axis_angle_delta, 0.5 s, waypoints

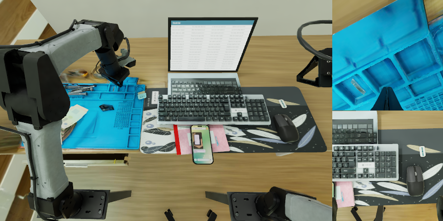R 273 -343 304, 44 -1 -90, 0 -100 1, 98. L 443 210 45, -1 0 -100, -50 -87 0, 1. Camera 55 0 564, 45 2 -89, 1 -100 -1

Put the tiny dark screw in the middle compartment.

right position: 0.0 0.0 0.0; rotation: 0.76 -0.34 0.56 0.1
left position: -0.2 0.4 -1.2; rotation: -0.17 -0.93 -0.32 0.3; gripper: 0.0
